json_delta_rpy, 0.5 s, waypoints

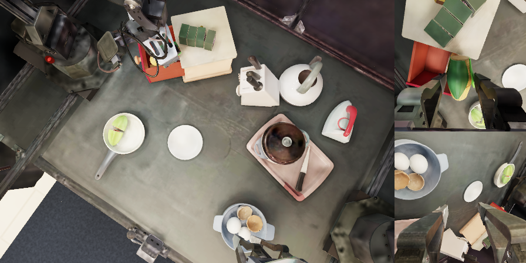R -161 -151 186, 0 57 -82, -27 79 55, 41. L 105 222 155, 6 -5 -100, -46 -89 1, 42. Camera -101 1 726, 14 9 -99, 53 -84 0

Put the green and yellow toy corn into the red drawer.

{"right": {"position": {"x": 0.1, "y": -0.1, "z": -0.1}, "rotation": {"roll": -0.1, "pitch": 0.0, "yaw": 0.0}, "grip": 0.68}, "left": {"position": {"x": 27.3, "y": 42.5, "z": -8.6}, "rotation": {"roll": 0.4, "pitch": -0.7, "yaw": -15.8}, "grip": 0.34}}
